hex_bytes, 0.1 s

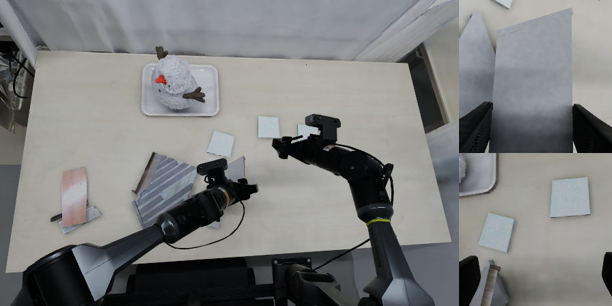R 255 657 205, -29 84 45, 95 31 4, 95. L 108 745 98, 40 87 30, 89 -45 12, 62. Camera 871, 12 96 26, 99 -13 0

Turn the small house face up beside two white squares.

78D70D8248A1770A000AA8A980D7607657A668DC97
